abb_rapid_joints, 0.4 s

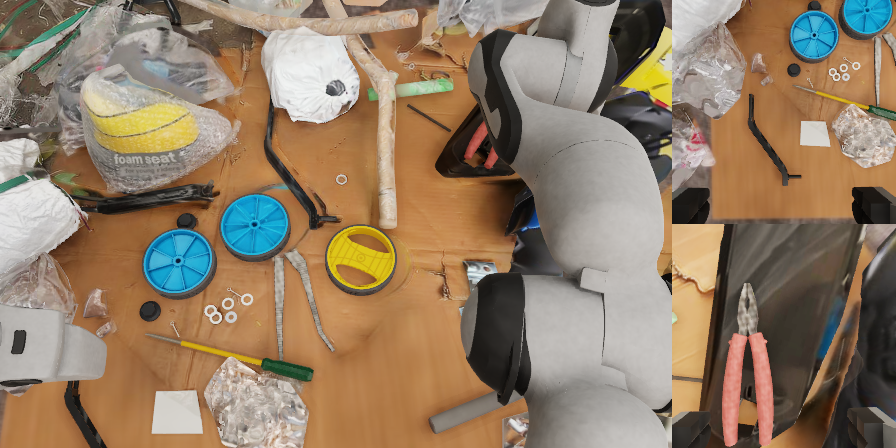R joints -12 58 -6 -59 4 120 61, 761 -460 147, 4 -4 -100, -54 -84 1, 77. L joints -1 -38 0 -158 1 120 44, 333 244 325, 0 1 -100, -1 -100 -1, 78. Camera 200 -88 973, 41 -3 -91, -7 -100 0
T_ROB_R: MoveAbsJ [-11.9,58.1,-5.7,-59.0,4.0,119.9,61.1], vmax, fine, tool0;
T_ROB_R: g_MoveTo 77.5;
T_ROB_L: MoveAbsJ [-1.0,-37.7,0.0,-158.0,0.6,120.2,44.1], vmax, fine, tool0;
T_ROB_L: g_MoveTo 78.0;

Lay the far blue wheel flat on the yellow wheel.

T_ROB_R: MoveAbsJ [-12.2,56.4,-5.9,-60.6,3.9,119.4,60.4], vmax, fine, tool0;
T_ROB_R: g_MoveTo 78.0;
